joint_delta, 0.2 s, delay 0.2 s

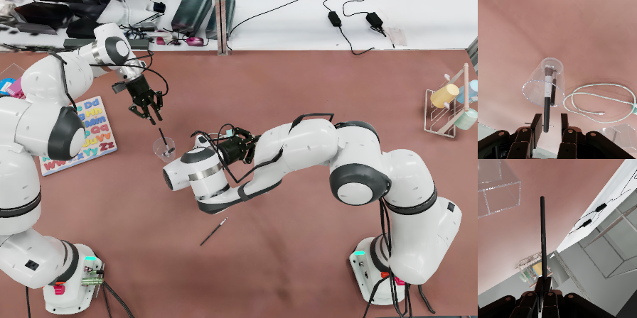R joints 48 41 31 -90 -65 64 0, 373 -111 241, 56 -76 -33, 77 32 55, 6. L joints -36 33 22 -95 -39 93 -44, 497 258 172, -53 -35 -78, 68 -72 -13, 28. Camera -167 -20 1220, 43 -2 -90, -3 -100 1

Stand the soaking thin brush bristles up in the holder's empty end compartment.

R482516491505472487284494 L498500501498498502495499
